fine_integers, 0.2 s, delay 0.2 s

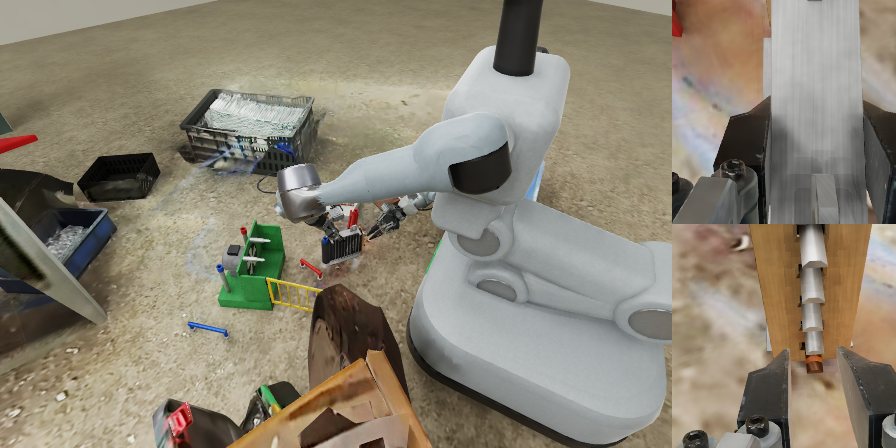R 301 -117 69, 52 64 -57, 77 -63 0, 20. L 378 -24 108, -36 -44 -82, -78 63 0, 29. Camera -36 773 1090, 34 -62 -71, -88 -48 0
30071,-11683,6889,-22411,-10577,-11703,2034,37769,-2418,10792,11074,-23270,3444,2898

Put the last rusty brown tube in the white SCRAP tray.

29706,-12146,7369,-22383,-10529,-11772,2036,37473,-2696,10786,10987,-23232,3423,0
